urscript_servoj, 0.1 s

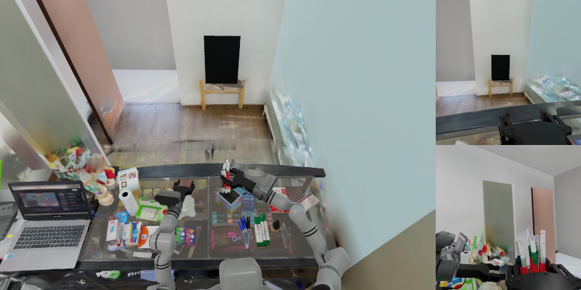R joints 38 96 -93 -92 -86 -32 141, 498 29 258, 55 84 1, 84 -55 -2, 47. L joints -22 -122 68 122 157 69 -174, 524 224 153, 94 -15 -29, -15 -99 2, 62. Camera -98 77 1091, 68 -1 -73, -1 -100 0
servoj([0.6631, 1.6791, -1.6254, -1.6026, -1.4953, -0.5604, 2.4606]) # right
rq_move(61) # right
servoj([-0.3869, -2.1376, 1.1828, 2.1233, 2.7403, 1.1973, -3.0345]) # left
rq_move(0) # left

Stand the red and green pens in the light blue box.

servoj([0.6415, 1.7294, -1.6163, -1.5509, -1.4333, -0.5911, 2.3502]) # right
rq_move(245) # right
